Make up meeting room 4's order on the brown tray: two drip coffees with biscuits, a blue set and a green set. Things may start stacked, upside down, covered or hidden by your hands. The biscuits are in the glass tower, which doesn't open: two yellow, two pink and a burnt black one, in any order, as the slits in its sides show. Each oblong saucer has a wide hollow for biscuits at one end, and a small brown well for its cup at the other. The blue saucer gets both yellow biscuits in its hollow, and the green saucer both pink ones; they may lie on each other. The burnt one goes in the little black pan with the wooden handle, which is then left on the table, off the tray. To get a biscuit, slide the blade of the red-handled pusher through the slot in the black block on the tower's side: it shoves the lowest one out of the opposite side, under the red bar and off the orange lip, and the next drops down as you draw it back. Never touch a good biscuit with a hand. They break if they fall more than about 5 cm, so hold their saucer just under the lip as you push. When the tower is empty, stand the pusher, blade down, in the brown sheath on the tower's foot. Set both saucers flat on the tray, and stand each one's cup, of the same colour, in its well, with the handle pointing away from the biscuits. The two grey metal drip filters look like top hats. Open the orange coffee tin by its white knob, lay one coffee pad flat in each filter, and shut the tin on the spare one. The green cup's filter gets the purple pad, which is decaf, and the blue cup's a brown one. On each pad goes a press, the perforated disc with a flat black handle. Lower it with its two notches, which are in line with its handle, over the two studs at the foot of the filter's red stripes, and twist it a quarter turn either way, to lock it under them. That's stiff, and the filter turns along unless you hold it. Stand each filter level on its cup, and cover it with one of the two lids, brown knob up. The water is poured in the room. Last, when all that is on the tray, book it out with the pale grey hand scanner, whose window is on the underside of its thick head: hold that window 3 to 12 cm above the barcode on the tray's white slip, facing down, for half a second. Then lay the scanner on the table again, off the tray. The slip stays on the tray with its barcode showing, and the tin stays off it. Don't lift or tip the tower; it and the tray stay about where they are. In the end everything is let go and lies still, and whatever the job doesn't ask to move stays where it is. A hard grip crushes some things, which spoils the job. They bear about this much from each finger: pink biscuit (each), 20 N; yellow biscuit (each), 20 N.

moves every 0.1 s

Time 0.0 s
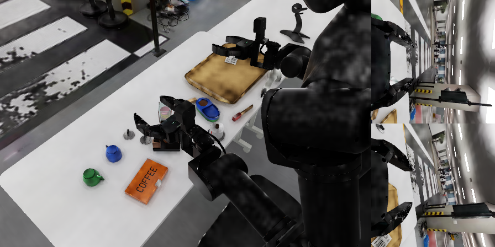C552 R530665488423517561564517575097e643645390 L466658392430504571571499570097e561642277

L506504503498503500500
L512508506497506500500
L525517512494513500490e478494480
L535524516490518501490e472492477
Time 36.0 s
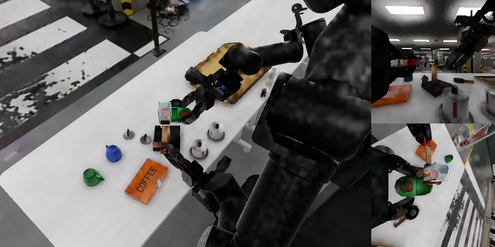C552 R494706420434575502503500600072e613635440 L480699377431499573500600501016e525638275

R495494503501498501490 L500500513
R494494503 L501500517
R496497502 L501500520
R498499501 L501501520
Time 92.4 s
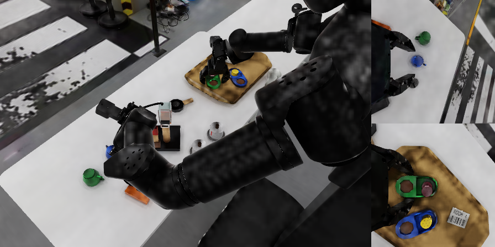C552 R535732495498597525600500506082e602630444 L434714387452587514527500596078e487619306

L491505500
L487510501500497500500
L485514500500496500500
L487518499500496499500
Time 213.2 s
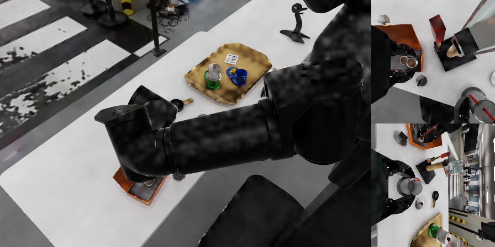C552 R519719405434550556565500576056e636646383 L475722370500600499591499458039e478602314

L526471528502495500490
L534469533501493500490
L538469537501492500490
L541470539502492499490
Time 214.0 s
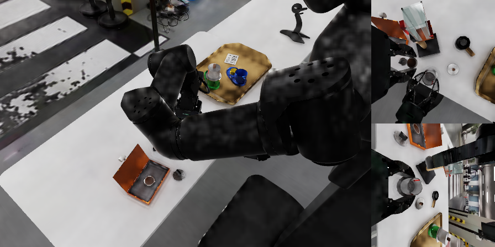C552 R519719405434550556565500576056e636646383 L503703395499600500598501478039e487613333

L518500517500494500490
L512503511500496499490e503494513
L505503505e497491507
L496500501
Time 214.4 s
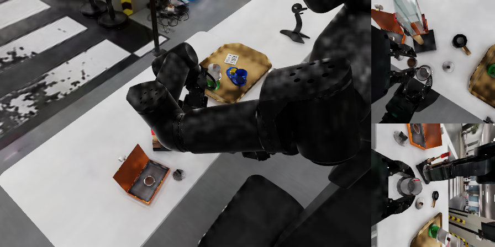C552 R519719405434550556565500576056e636646383 L508704399500600500598500482039e490613338

L497499501
L498499501
L498499501
L499498501
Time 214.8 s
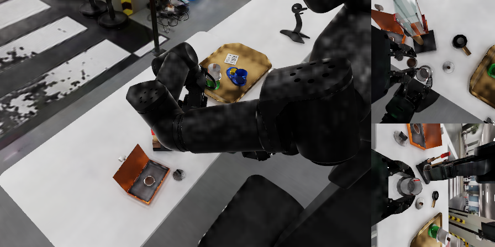C552 R519719405434550556565500576056e636646383 L508704399500600500598500482039e489612338

hold
hold
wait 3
L504501502
L508502504
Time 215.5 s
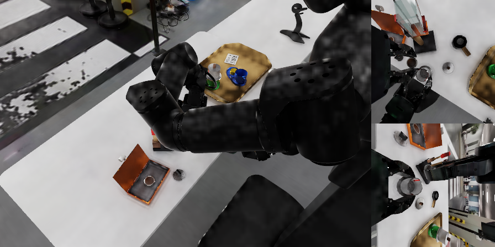C552 R519719405434550556565500576056e636646383 L508704399500600500599500483039e490612338

L520505507
L528507508e505496514
L531510508e505493516
L521511507
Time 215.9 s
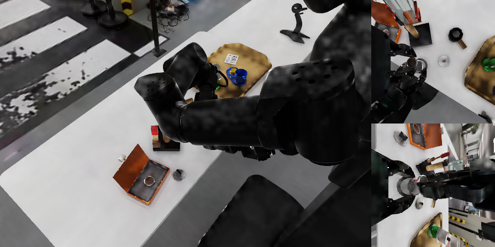C552 R519719405434550556565500576056e636646383 L518706403500600500599500483039e492612343

L515511504
L511512502
L505510499e500496504
L504507498e497493503
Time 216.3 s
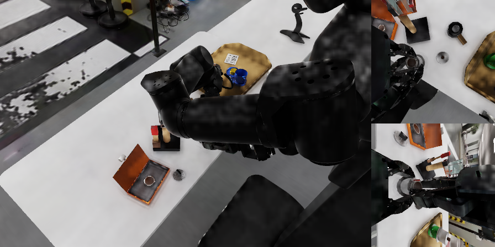C552 R519719405434550556565500576056e636646383 L522710404501600500599499483039e494612346

L499503499500500501514
L500502500500500500510
L502501499500500500508
hold
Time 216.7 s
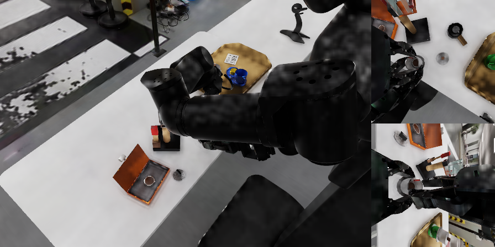C552 R519719405434550556565500576056e636646383 L521710404500600500599500484047e494611346

L502501499e498496501
L501501499e498496501
hold
hold
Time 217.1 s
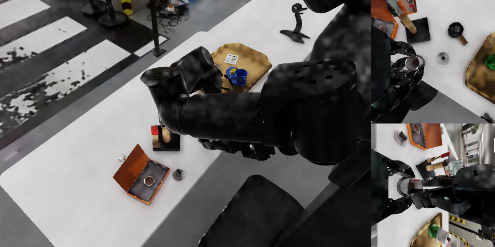C552 R519719405434550556565500576056e636646383 L521711404500600500599500484047e493610346

hold
hold
hold
hold
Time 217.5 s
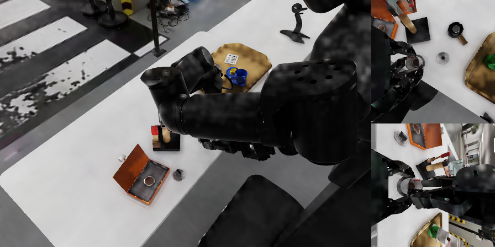C552 R519719405434550556565500576056e636646383 L522711404500600500599500484047e493610346

hold
L500499500
L500497500
L500494500
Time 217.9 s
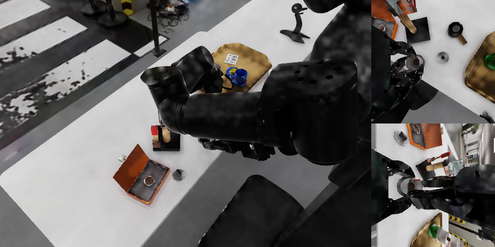C552 R519719405434550556565500576056e636646383 L522710404500600500599500483047e493610346

L499492500
L494489494500496500500
L489486488500492500500
L480490477501486500492e479496468
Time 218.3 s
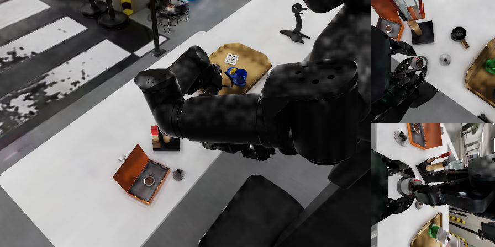C552 R519719405434550556565500576056e636646383 L520706400500600500600500492046e489609340

L476494470501481500492e477498456
L467504457499475500487
L468511452500472499490
L467518449500471500488
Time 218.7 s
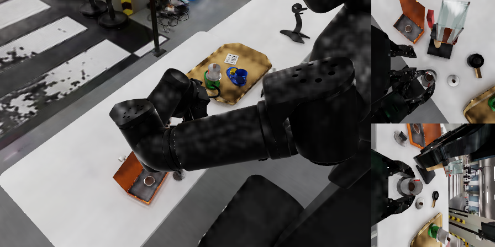C552 R519719405434550556565500576056e636646383 L506707384500600501596500528033e482609319

L470521451499471499492
L475520458499474499493
L477518463500478499500
L486512475500485499500
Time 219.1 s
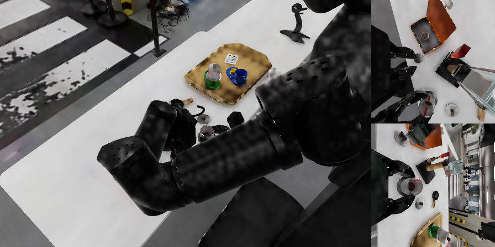C552 R519719405434550556565500576056e636646383 L496715368500600500581499559026e482611300

L489508481499490500500e505504480
L496503493500496500500e504505490
L498502496
hold
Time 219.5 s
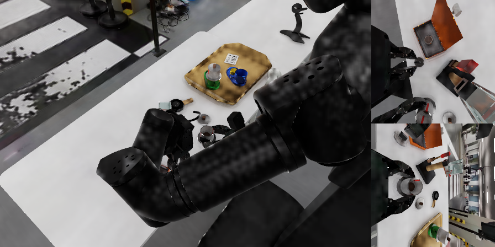C552 R519719405434550556565500576056e636646383 L494716365500600500577500563025e483612296

hold
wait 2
L499505499
L498510500
L499517500
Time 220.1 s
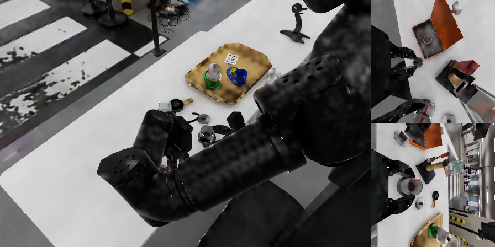C552 R519719405434550556565500576056e636646383 L493718366500600501577499563025e483612296

L500521499
L500518497
L500512498
L500506499499499500475
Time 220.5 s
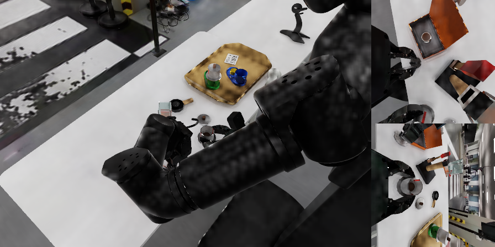C552 R519719405434550556565500576056e636646383 L493724366500600500577500563022e484615298

L501503499499499500475
L501501499500500500483
L501501499500500500494
L501501499500500500494
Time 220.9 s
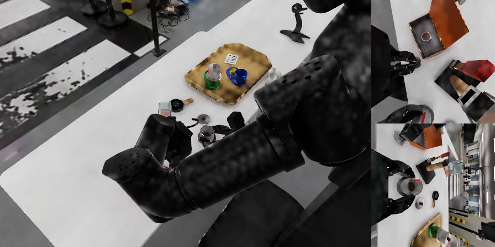C552 R519719405434550556565500576056e636646383 L493724366500600500577500564006e484615299

L501501498500500500494
hold
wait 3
L500499499
L500498499
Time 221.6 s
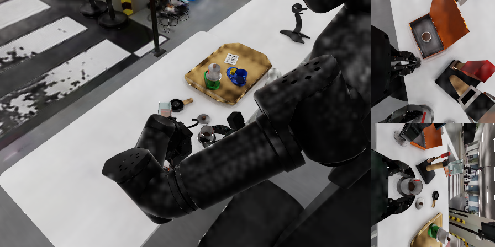C552 R519719405434550556565500576056e636646383 L493724365500600500577500564006e484615298

L500494499
L499490501
L499486505500502500494
L498482509501505501494
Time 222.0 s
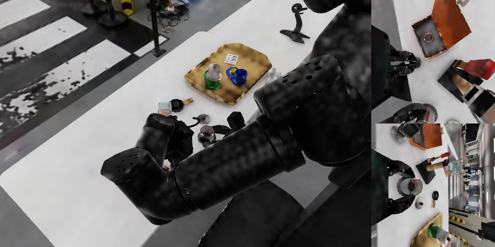C552 R519719405434550556565500576056e636646383 L494722364501600499579500562006e484614298

L500481515502514501494
L503481519501521500494
L506480525501530500494
L505480528502535501494
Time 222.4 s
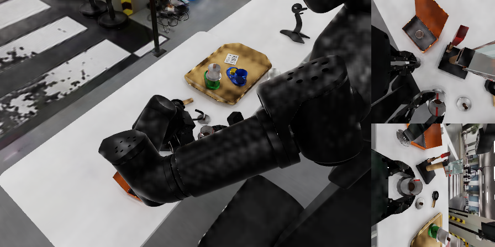C552 R519719405434550556565500576056e636646383 L497715370501600499595499531006e482611307

L506480529501537501494
L507480528501538501494
L508480529501538501494
L509479528501538501494
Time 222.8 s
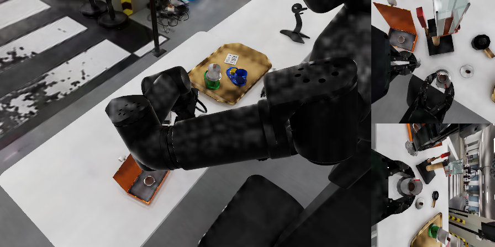C552 R519719405434550556565500576056e636646383 L501709380501600499597499476007e480605322

L511479529501539500494
L510479527501539501494
L509479526501539501494
L508480523501539501494
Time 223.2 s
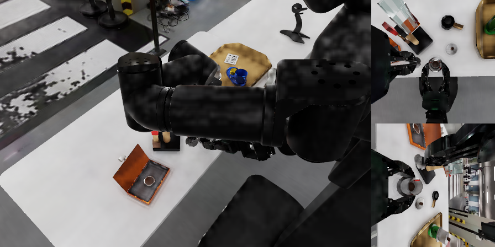C552 R519719405434550556565500576056e636646383 L507702391502600500570498428007e480591335

L505482520501535502494
L504485517500530502494
L502489513500521502494
L500491510500513501494
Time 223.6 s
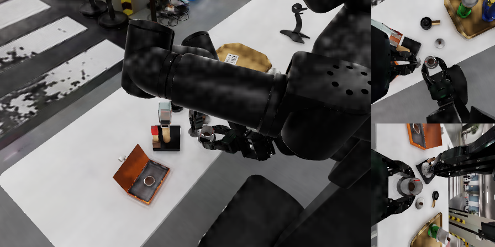C552 R519719405434550556565500576056e636646383 L509697397501600499538499408007e481579343

L499494505500506500494e500497500
L498496505e499502498
L501498503
L502498503
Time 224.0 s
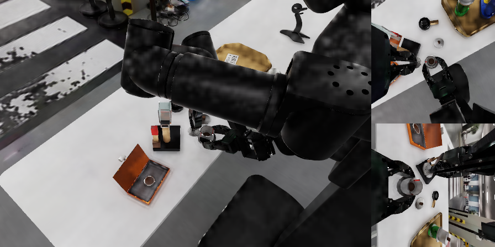C552 R519719405434550556565500576056e636646383 L509697397501600499535499406007e481578343

L501497503
L501497504
L500498503
L499499502
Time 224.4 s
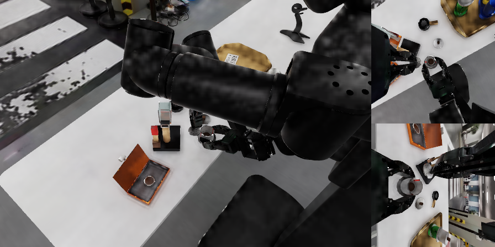C552 R519719405434550556565500576056e636646383 L509696398501600499535499406007e481578343

hold
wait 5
L502500501501500498494
L504501502502501496494
L507504502503500492494
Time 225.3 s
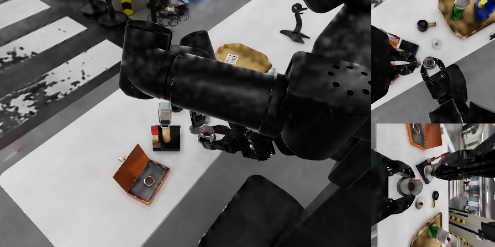C552 R519719405434550556565500576056e636646383 L511696399505600502534500406007e480579341

L511506502504500488494
L514508503505500484494
L517509504506500481494
L515509503505500483494
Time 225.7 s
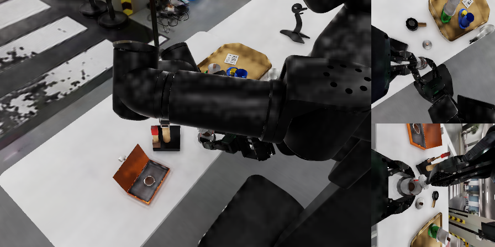C552 R519719405434550556565500576056e636646383 L517698402528595510533500405007e477583332

L512509502505500486494
L509506502503500490494e499518486
L505506500501499493494
L504507501501499496494
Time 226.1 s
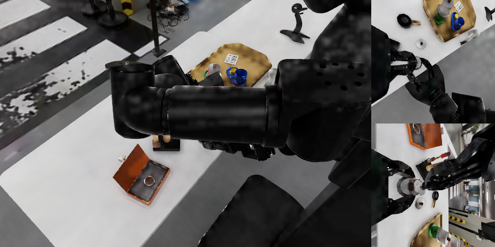C552 R519719405434550556565500576056e636646383 L520700403540591514532500405007e476590328

L501512499
L500513498
L501513498
L499513497
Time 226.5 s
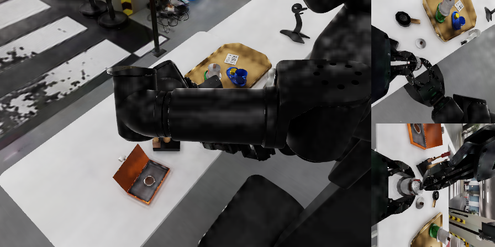C552 R520719406435551556565500576056e636646383 L521704403541590514532500405007e477592329

L497514497
R498497499 L498511496497499509494
R498496499 L501508496494499516494
L507501500493501518494
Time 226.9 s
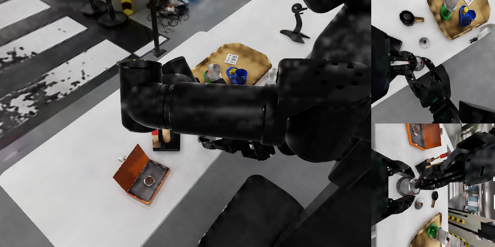C552 R519718405434549556565500576056e636646383 L520708403527596510534500406007e480592335

R502503500 L507500501493501518494
R502503500 L508500501494502519494
R502502500 L507500501494501519494
R501502500 L505503501496501510494e515513518
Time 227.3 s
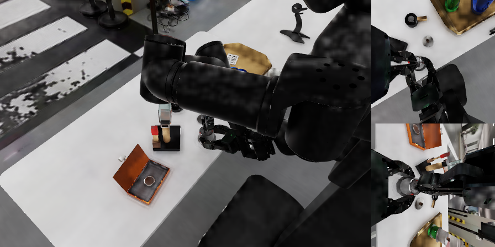C552 R519718406434550556565500576056e636646383 L522708403502600501532500405007e487591350

L503508500e505517500
L501512498
L501511498
L500510499
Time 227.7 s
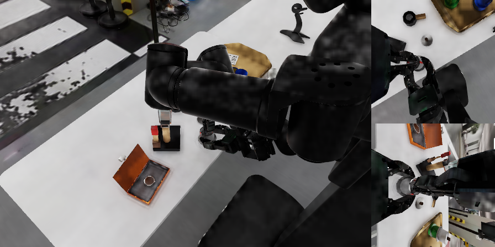C552 R520719406434550556565500576056e636646383 L522711403502600500533499405007e488595350

L500510499
L500507499e501511496
L500504499e500509495
L500502500
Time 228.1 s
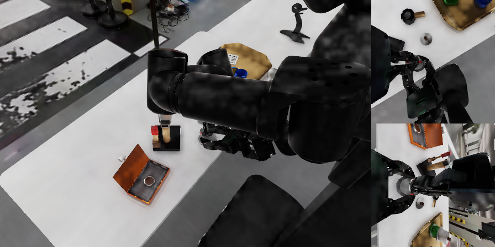C552 R520719406434550556565500576056e636646383 L523713403502600500532499405006e489598349

R499498500
R499498500
R499498500
R499498500
R499498500
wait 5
L499501500501500501514
L499501500501500501506
hold
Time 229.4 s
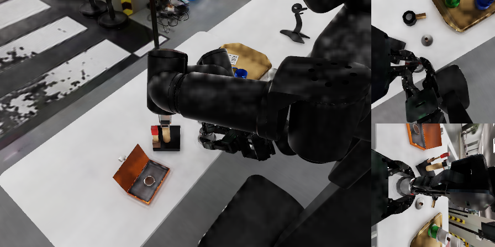C552 R519718405434550556565500576056e636646383 L522713404500600501533501406011e489598349

R501502501 L502502497
R501502501 L502502498499500499488
R501502501 L502503498499500499488
R501501501 L500502498500500500493e500507496
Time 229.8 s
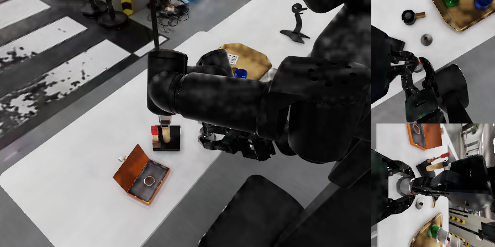C552 R519719405434550556565500576056e636646383 L522713404501600501532500405007e489599349

L500501499500500500494e500506496
L500501499500494500494
L500500499499490500494
L500500499499480500494
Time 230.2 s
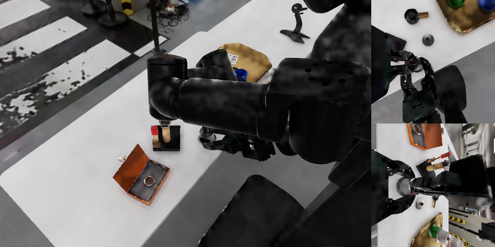C552 R519719405434550556565500576056e636646383 L522713403501600500543500410007e490603347

L500501500500472500494
L502501500500468499494
L502501500500466499494
L502501500500465498494
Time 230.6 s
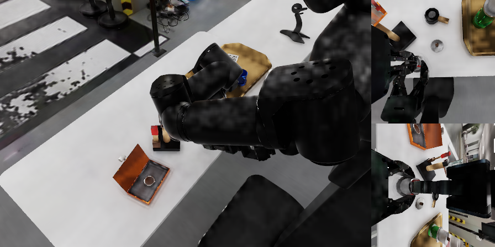C552 R519719405434550556565500576056e636646383 L522713404499600501578501437007e495615344

L502501499500465498494
L502501499499464498494
L499500499499461499494
L499500499499457498494
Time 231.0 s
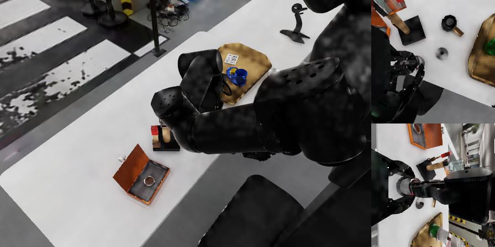C552 R520719405434550556565500576056e636646383 L522713404499600502596501471007e501623342

L500501498499453498494e519528482
L500501497498452497494e513525477
R499500498 L498502495497453498494e508521474
R499501497 L499502494497465498494e503513478
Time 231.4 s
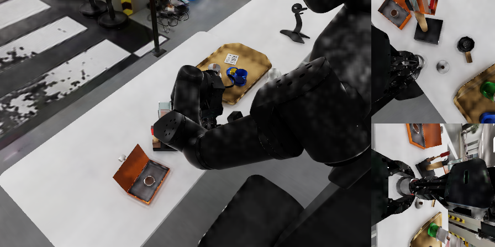C552 R519719406434550556565500576056e636646383 L522713404500600500597500526007e505630336

R500502497 L501503495499482498494
L501502499501494499494
L502502499
hold
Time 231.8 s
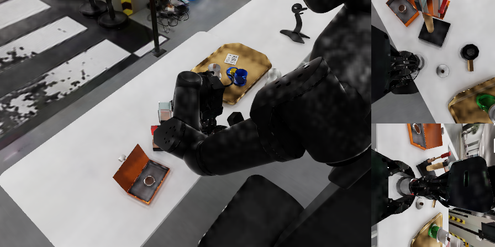C552 R520719405434550556565500576056e636646383 L522713403501600500593499536007e505632332

hold
hold
L501500499500500500514
L501500499500500500505
L501498499
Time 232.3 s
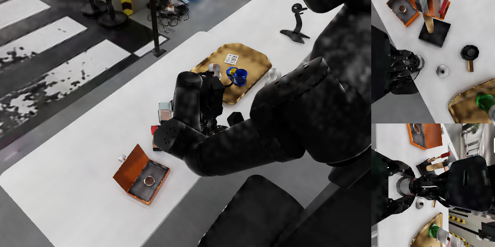C552 R520719405434550556565500576056e636646383 L521713403500600501593499536011e505632332

L502496500e487489501
L501492500e484486502
L499488500
L499486508505503502506
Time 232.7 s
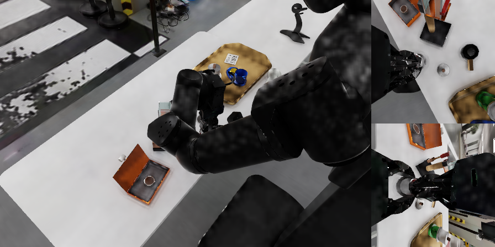C552 R519718405434550556565500576056e636646383 L523710403502600502593498536011e501629331

L498484517509504504505
R502501500 L496489527517506506513e489495489
R502501500 L497496536524509507510e491499482
R502502500 L496503532525510509513
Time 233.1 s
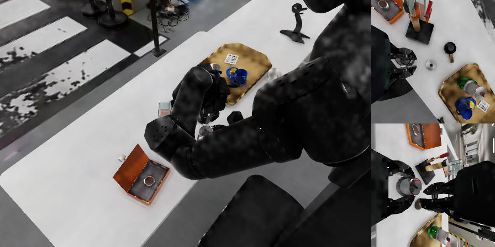C552 R519718405434550556565500576056e636646383 L522708416495596529597497525023e498629326

R502502500 L501508530524509508508
R502502500 L502512516516506505506
R502501500 L502511506509504503500
L498506502504502502500
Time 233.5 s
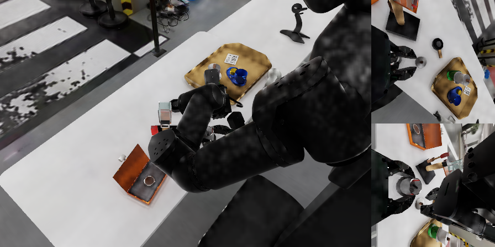C552 R519719405434550556565500576056e636646383 L523712423493587549599499516029e499631320

L497502500
L495499501
L495499501
L495499501
L494499501
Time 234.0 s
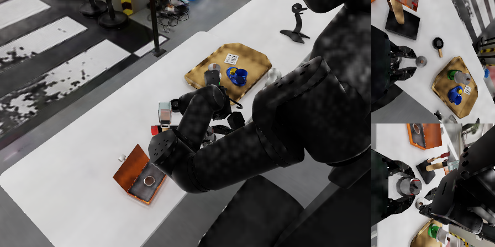C552 R519719405434550556565500576056e636646383 L523712423493587549599499516029e499631319

L496499501
L497499500
L498500500
hold
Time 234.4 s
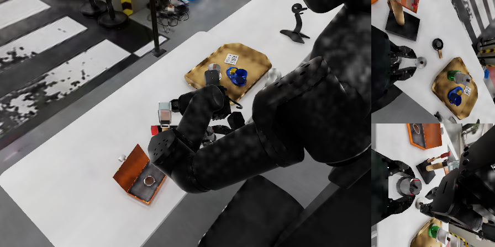C552 R519719405434550556565500576056e636646383 L522712423493587549599499516029e499631320

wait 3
L499503504
L498506508
L498513516
L497519522500499501500
